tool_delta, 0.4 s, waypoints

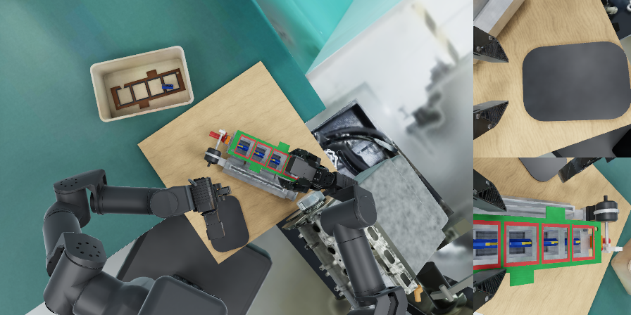R 151 1386 41, -48 86 21, 40 0 92, 78. L -69 1461 -47, 9 100 0, -97 9 -23, 55. Camera 1532, 0 100 5, 100 0 0

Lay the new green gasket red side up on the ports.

R496500517500500500489 L498503517494494496499
